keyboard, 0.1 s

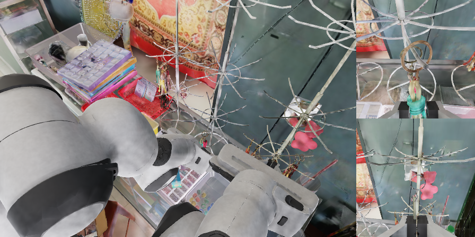R 207 478 249, 56 44 71, 79 -1 -62, 1. L 76 710 437, 44 75 50, 76 -1 -65, 17. Camera 888, 0 78 62, 100 0 0

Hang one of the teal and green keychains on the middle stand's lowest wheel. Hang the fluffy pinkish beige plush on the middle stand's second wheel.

R> x1 L> f1 w1 x4
